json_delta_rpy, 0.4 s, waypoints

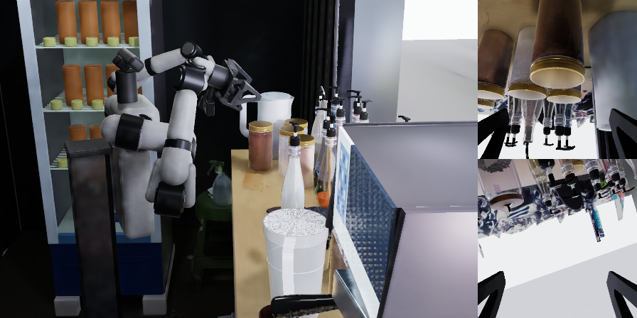R 279 -244 419, 93 3 -38, 9 95 30, 89. L 422 230 245, 62 -18 -76, 25 97 -3, 89. Camera -304 -1635 767, 34 87 -34, 93 -36 0

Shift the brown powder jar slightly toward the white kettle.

{"left": {"position": {"x": 65.6, "y": -19.2, "z": -102.5}, "rotation": {"roll": 3.5, "pitch": 4.8, "yaw": -5.9}}}
